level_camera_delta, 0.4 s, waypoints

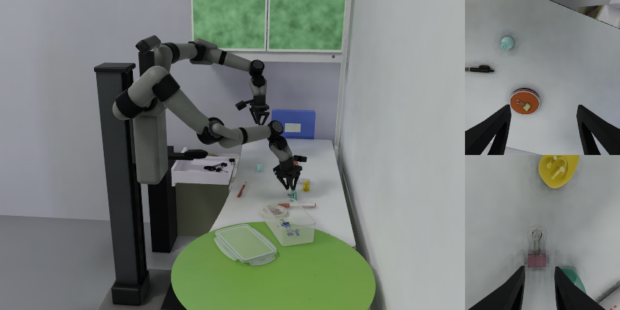R 234 786 1772, 18 98 7, 72 -9 -68, 27. L 123 619 2125, 1 100 0, -24 0 97, 60. Camera 815, 0 34 94, 100 0 0

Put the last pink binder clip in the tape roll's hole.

R498509501500501500500 L500500500500500500501
